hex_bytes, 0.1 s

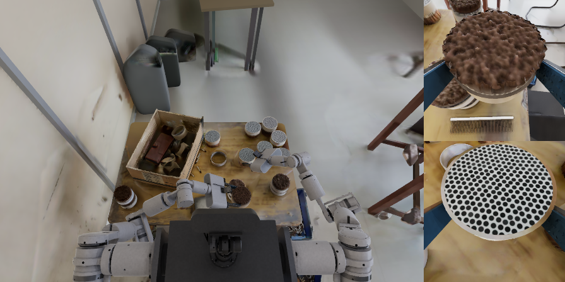R 208 1253 699, -48 74 46, 69 0 73, 86. L 113 1190 454, 76 65 7, 11 -1 -99, 87. Camera 1362, -1 84 55, 100 1 0

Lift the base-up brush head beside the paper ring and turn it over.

8008008008008008001FF7ED72C8098797F67A21C1
